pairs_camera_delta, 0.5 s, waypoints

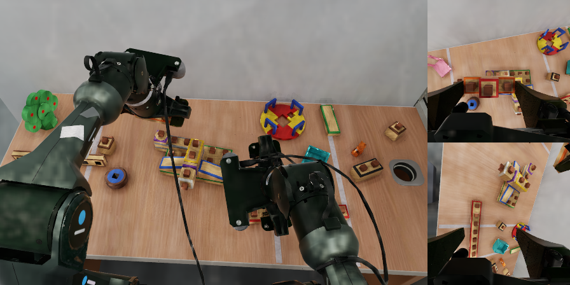R 93 81 643, -8 14 99, -16 -98 12, 99. L -119 -61 714, 9 20 98, 97 22 -13, 95. Camera 712, 0 -58 -81

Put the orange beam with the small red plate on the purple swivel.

R: position x=+0 y=+0 z=+0 rotation rx=+0.1 ry=+0.0 rz=+0.0 grip=+1 | L: position x=-8 y=+0 z=+54 rotation rx=-5.4 ry=-1.9 rz=-2.0 grip=-41
